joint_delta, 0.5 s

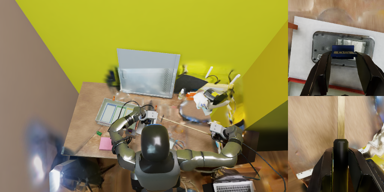R joints 20 -95 2 27 41 -20 69, 159 -373 111, 15 31 -94, 90 -44 0, 18. L joints -76 39 -71 13 -20 40 -56, 296 24 47, -5 -37 -93, -99 10 1, 33. Camera -143 41 1156, 50 1 -87, -3 -100 -2

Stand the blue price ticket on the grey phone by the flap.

R500500500500500500500482 L510492495517506484506467
